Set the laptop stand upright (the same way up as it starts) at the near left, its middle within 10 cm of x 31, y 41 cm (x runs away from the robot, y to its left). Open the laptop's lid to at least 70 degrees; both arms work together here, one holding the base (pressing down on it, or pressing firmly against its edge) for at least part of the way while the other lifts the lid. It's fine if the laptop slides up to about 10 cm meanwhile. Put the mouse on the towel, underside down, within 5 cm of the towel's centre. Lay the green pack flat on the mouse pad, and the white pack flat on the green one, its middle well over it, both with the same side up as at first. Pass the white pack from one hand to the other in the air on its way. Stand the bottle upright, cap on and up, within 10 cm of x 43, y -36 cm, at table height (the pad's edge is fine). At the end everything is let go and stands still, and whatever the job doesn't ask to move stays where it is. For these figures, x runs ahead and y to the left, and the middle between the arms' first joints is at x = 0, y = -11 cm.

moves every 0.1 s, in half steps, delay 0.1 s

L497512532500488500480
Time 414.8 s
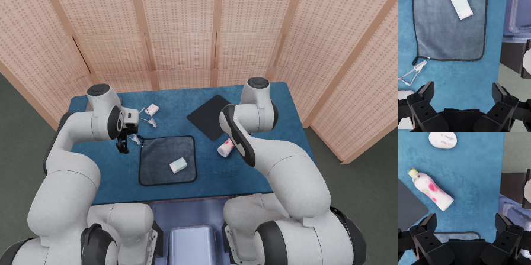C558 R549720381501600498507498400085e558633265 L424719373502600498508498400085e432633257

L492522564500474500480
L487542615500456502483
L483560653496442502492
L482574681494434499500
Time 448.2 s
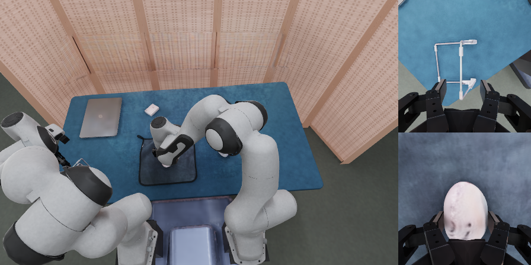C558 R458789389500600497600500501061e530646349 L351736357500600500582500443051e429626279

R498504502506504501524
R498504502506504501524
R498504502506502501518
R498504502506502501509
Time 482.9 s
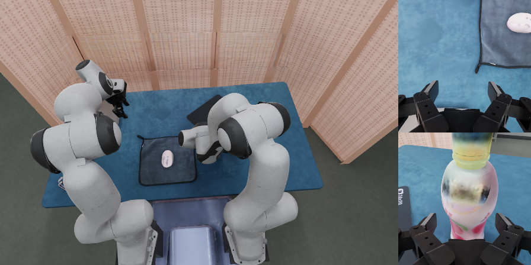C558 R546772408580554528533500406085e539638341 L405743434528596503508501400069e420634328

R339424462500480500460 L339568541498502518460
R326438471498466500460 L331574548498502518460
R327466485496454500460 L330576554498502518460
R330490495494446497460 L330576556498502518461
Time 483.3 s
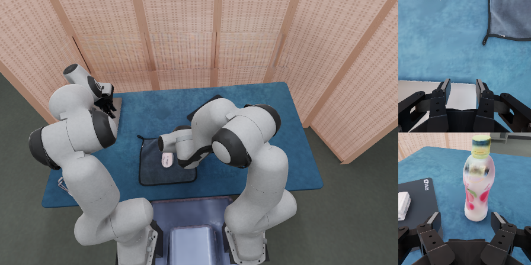C558 R521763404576553539544503410068e533636335 L384750436521598505509503400034e414639334

R330506508494440497460 L330574556496504520470
R328520513494438495460 L330574556496504520479
R324528517494438495460 L330574558496504520488
R318534516494436495465 L328574558498504520500
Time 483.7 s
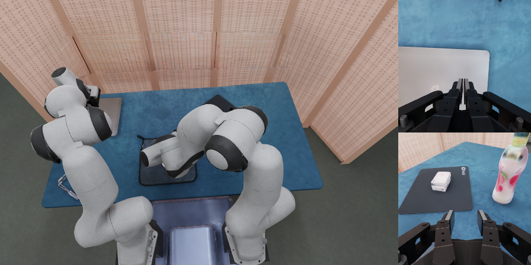C558 R495762404561551561569504427030e527638334 L360759441513599506509505401003e406648343

R313536518492436497475 L326576557498504522500
R312536516492436497484 L326576557498504522500
R311534518492436495494 L328580558498504522500
R311532518492436495500 L330586558496504522499
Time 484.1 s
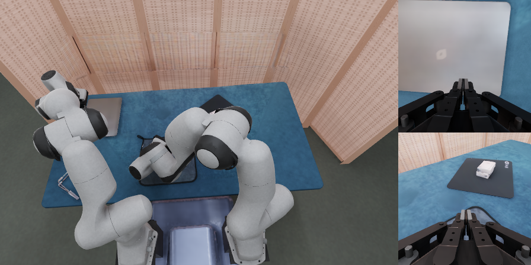C558 R463766406535550579590504458001e518645338 L333769446504600507509507401001e396664351

R309532518492434495500 L369592549496504518499
R309532518494434495500 L410598541495504514499
R309532518495434493499 L457590534493504509499
R309532518497434494499 L485576529493504507499
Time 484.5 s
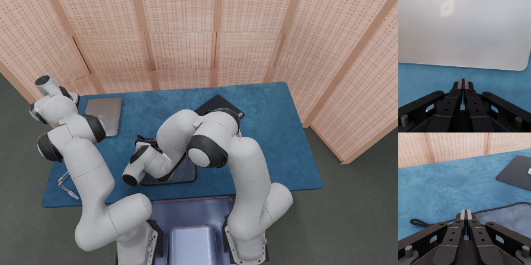C558 R439769408511549586599504486001e512651342 L319780450499600508510508401001e389678356

R309530518497434494499 L494554523493504507499
R307530519497434494499 L494538520495504508499
R305528519497434494499 L490524515495502508499
R303528521499434494499 L489520513497502508499
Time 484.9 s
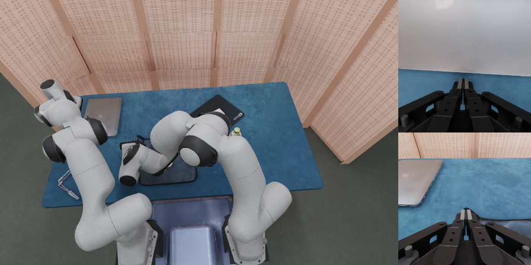C558 R411773409482549585598503519001e506660346 L319788452499600507509507401001e388685358

R309532526499438494499 L489516511497502508499
R316536530501442494499 L489514511495502508499
R343542539501456494499 L491512509495502508499
R369548545500468496499 L491512509495502506499
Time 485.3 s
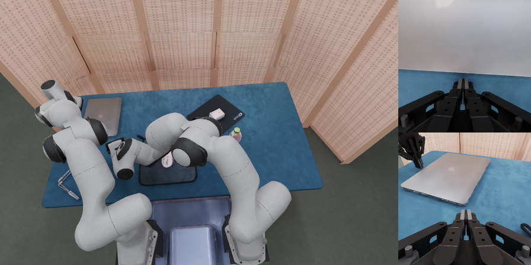C558 R386778411459549577589501546001e499673350 L319789452499600507508507401001e388686358

R399546546500480496499 L491512509495502506499
R419540544500486498499 L491512509495502506499
R443520533498490498499 L491510507495502506499
R460504522498492500499 L495506508
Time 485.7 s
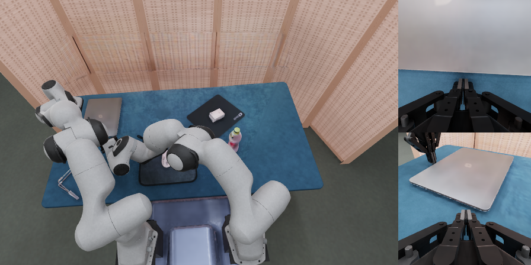C558 R374786416454550574585499553001e494689352 L318790452498600507507507401001e388687358

R471488513498494500499 L497498506
R477480508498494500499 L498496504
R480478504498494500499 L498496500
R484478502496494500499 L498496496
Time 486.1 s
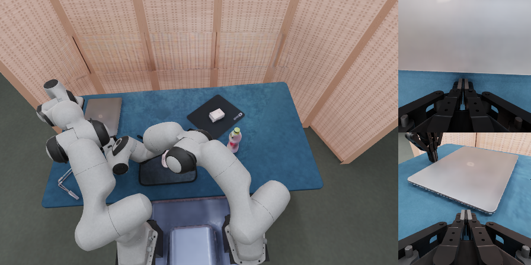C558 R371788418453549574584500554001e493694352 L318791454496600506507506400001e388690359

R488484503 L498496496
R494490503 L500498496
L502498496
R502504500 L502498498
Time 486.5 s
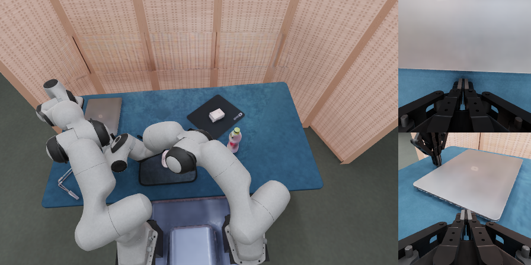C558 R369785419452550572583500556001e493694352 L317791453496600505507505400001e388690359

R504506498 L502498498
R504506498 L502498498
R504502500 L502498498
L502498498
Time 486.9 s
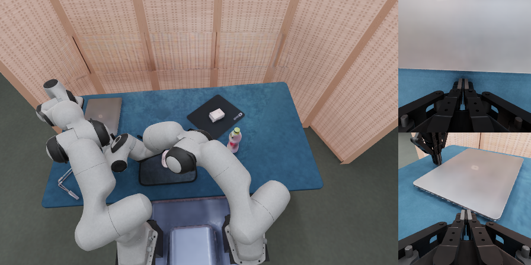C558 R369786418452550572583500556001e493695352 L317791453496600505507505400001e388690359

L502498498
L502498498
L502498498
L502498498
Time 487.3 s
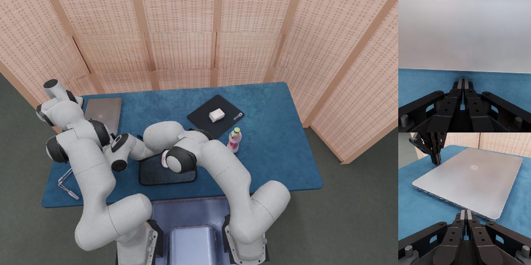C558 R369786419452550572583500556001e493695352 L317791453496600505507505400001e388690359

L502498498
L502498498
L510500499
L516502502
L522502502
L528500503
L530500505
L530498503
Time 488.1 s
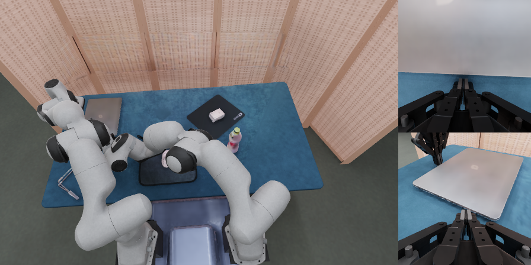C558 R369786419452551572583500556001e493695353 L319791453496600505507505400001e388689359

L530500503
L528500503
L532500503
L540500504
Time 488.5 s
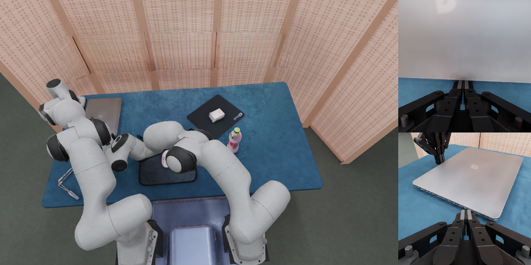C558 R370786419452551572583500556001e493695353 L321791454496600505507505400001e389688360

L544498504
L548496505
L550492505
L548488507
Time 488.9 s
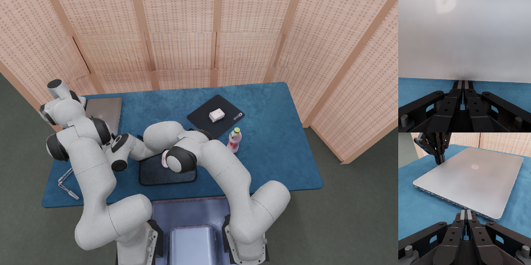C558 R370786419452551572583500556001e493695353 L321791453495600505507506400001e390686360

L545482508
L541476508
L541466508
L539460510
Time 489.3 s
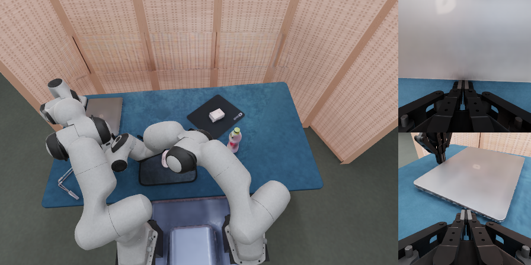C558 R370786419452551571583500556001e493695353 L322789453495600505508505400001e391684359

L541454508
L543450508
L547444509
L549440509
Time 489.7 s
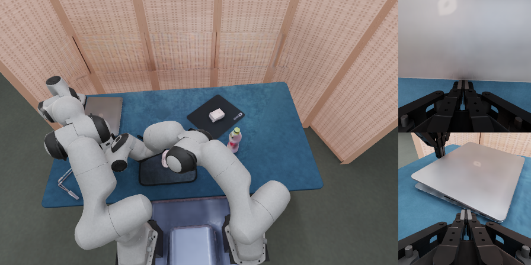C558 R370786419452551571583500556001e493695353 L323784453495600505508506400001e392680358

L555434509
L561428510
L569424511
L577420512
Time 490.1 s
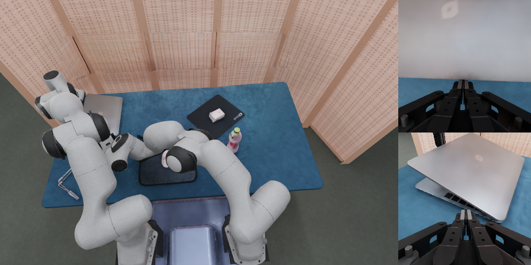C558 R370785418452551571583500556001e493694353 L325775453495600505508506400001e394675357

L585422512
L591426513
L593432513
L595440513
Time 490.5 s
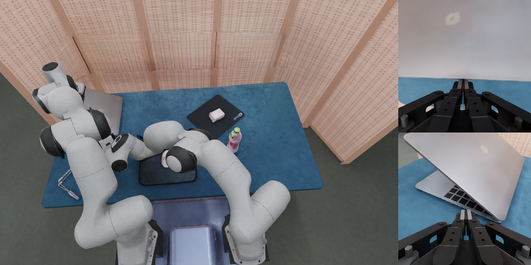C558 R370786418452551571583500556001e493694353 L331761454494600505508505400001e398666354

L573462511
L551482509
L531498507
L517506508
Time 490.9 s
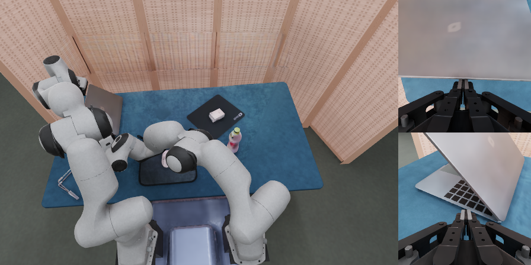C558 R370786418452551571583500556001e493694353 L336755454495600505507505400001e401661353

L509506507
L505506507
L505506507
L505506507
L505506507
L505506507
L505506507
L505506507
L505506507
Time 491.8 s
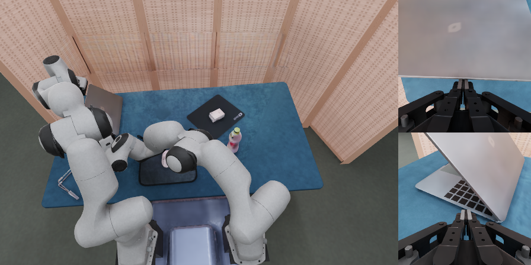C558 R370785419452551571583500556001e493694353 L336755454495600505508506400001e401661353

L505504507
L505504507
L505504507
L505504507
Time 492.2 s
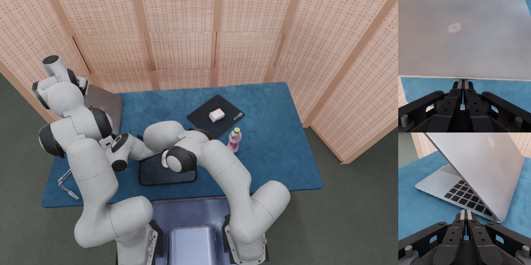C558 R370785419452551572583500556001e493694353 L336755454496600505508505400001e400662353

L505504507
L505504507
R488502521 L503506506
R476504540 L504508504
R464506561 L504510504
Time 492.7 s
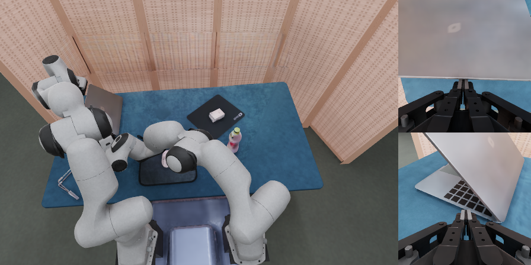C558 R369785419452550572583500556001e493695353 L336755454496600505507505400001e400662353

R455516572 L504512504
R461528550 L504512504
R473536532 L504514502
R500500500 L500500500
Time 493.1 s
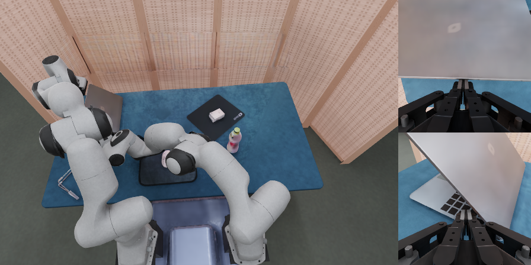C558 R367784425453551572583500555001e492701353 L336755455496600505507505400001e400662353

R500500500500500500499
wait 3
R494502503 L500502500
R489504509
R483506514500498500499 L502504500
R476510522 L502506500
R476512522 L502508500
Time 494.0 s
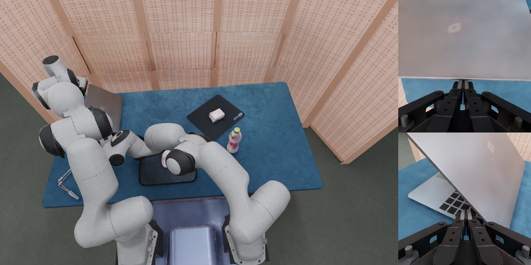C558 R366785426453551572584500555001e492703353 L336756455497600505507505400001e400662353

R478516520 L502508500
R484518517 L502510500
R490520515 L502512500
R493520511 L504514500
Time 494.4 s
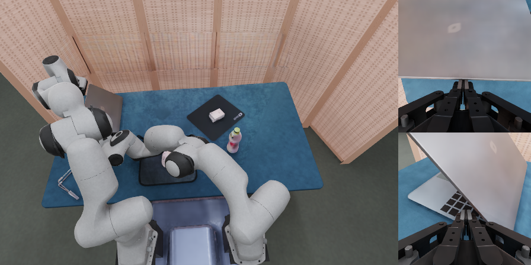C558 R365786427453550572584499555001e491706352 L336756455497600505507505400001e400662353

R495520510 L504514500
R495520508 L504516500500498500499
R495520508 L504518500
R495522506 L504520500
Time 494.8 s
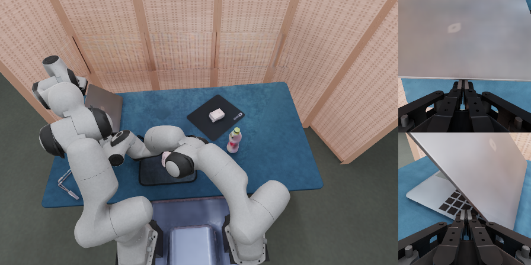C558 R365787427453551572584499555001e491706352 L336756455497600505507505400001e400662353

R496522504 L506520501
R496524502 L518514500
R496524500 L530508501
R496526500 L544492502
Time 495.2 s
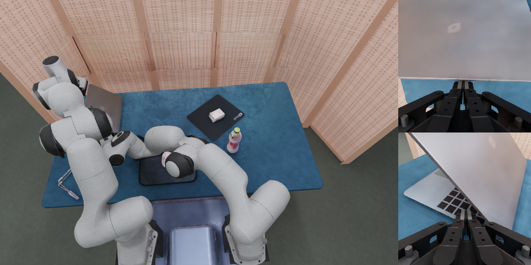C558 R366788427454551573584498555001e491707352 L336756455497600505507505400001e400662353

R496530500 L560476504
R496530500 L582458506
R496530500 L602446506
R496530500 L616444501
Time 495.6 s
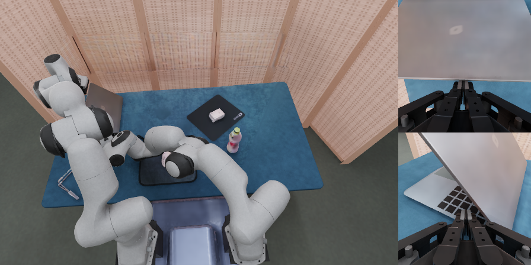C558 R366788427453550573583498555001e491707352 L341752457496600506507506400001e403660352

R496530500 L619448496
R496530500 L618456489
R496530500 L610462483
R496530500 L602470480498494502499
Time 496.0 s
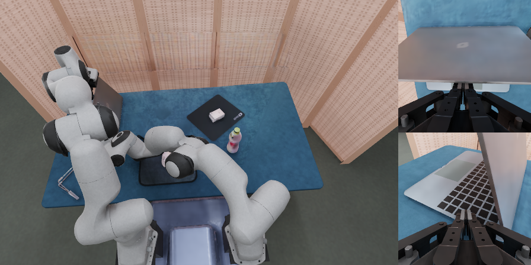C558 R366788427453550573583498555001e491707352 L356745460497600507506507400001e408655351

R496530500 L595474477498494504499
R496530500 L591478475498494504499
R496530500 L589482475497496506499
R496530500 L555486471497496506499
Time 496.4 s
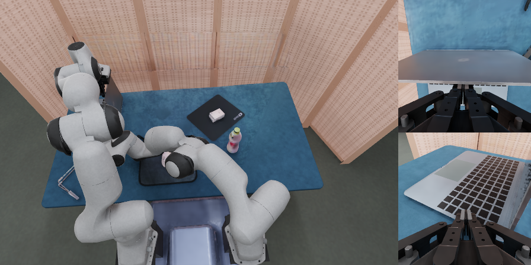C558 R366788427453550573583498555001e491707352 L372742462499600506506506400001e414651349

R496530500 L523486470499496508499
R496512500 L477482470499494508499
R496494500 L445478468501494508499
R505476488 L429460465501494506499
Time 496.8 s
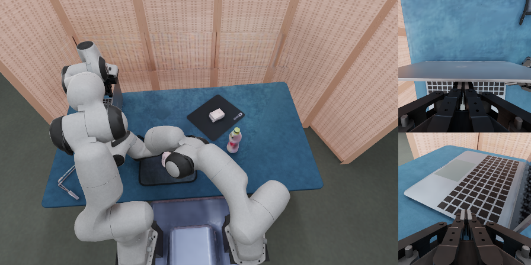C558 R366788427453550573583498555001e491706352 L379742461499600505506505400001e417649348

R514458475 L419444462501496506499
R537438449 L425418448499498506540
R559420429 L432400437499498506540
R578414417500498500540 L445396420499498508540
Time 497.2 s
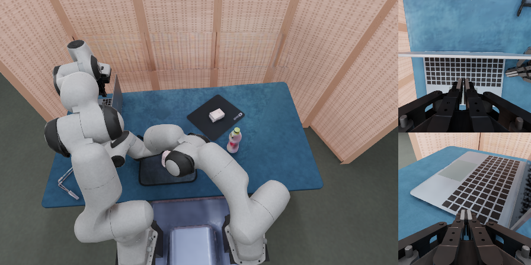C558 R367784422451550571583501556001e493697352 L371735457500600506508506400012e415646344

R597412411500500498540 L455400407499498508540
R596422423500502498540 L467424402499498508540
R589434436502502496540 L473444403497500506540
R568452460502502498540 L480468422497500506540
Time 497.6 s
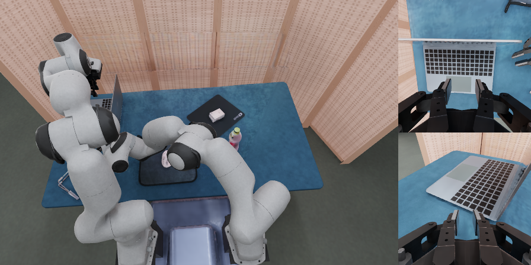C558 R374775412450551570582501557026e496680350 L368724451499600507508507401041e415641338

R548468479502502498540 L480484440497500506540
R533480493502504498540e512460485 L480492454497498508532
R520486500502504500537e505476488 L477494464497498508524
R512486501502502500528 L477494468499498508515
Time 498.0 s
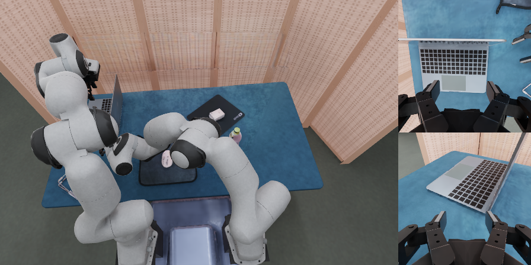C558 R380772408451551570582500557062e499671348 L368722446500600506508506400074e416638333

R504486498502502500519 L477490470499498508507
R500484496502502500510 L480490476501498506500
R498488496 L485490485
R500494498 L493494493
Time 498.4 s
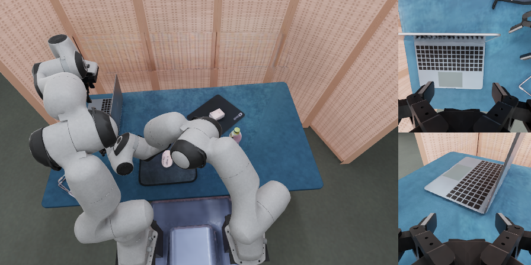C558 R381770408451550571582500557085e500670348 L365721442497600505508505400085e416637332

hold
R502504502 L500504504
R502504502 L501506506
L501504506
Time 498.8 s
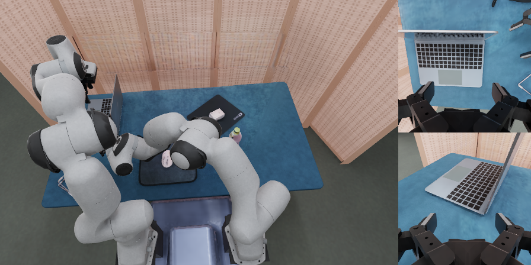C558 R381770408452550572583500556085e499669347 L365720441496600506508506401085e416636330

L501502506
L499502506
L499502506
L500502504
L498502504
L498502504
L498502504
L498500504
L498500504
L498500504
L498498504
L498498504
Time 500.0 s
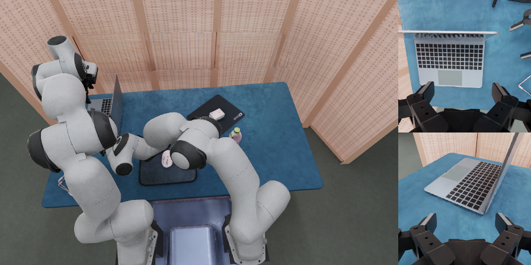C558 R381770408452551572583500556085e499669347 L365721442496600506508506401085e416636330

L498498504
hold
hold
hold
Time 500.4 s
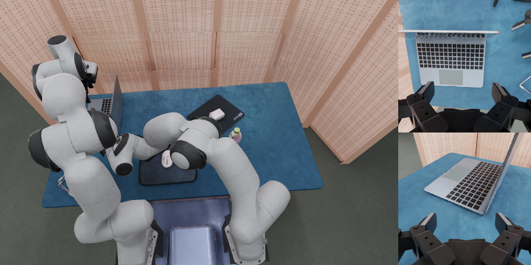C558 R381770408452551572583500556085e499669347 L365721442496600506508506401085e416636331

done
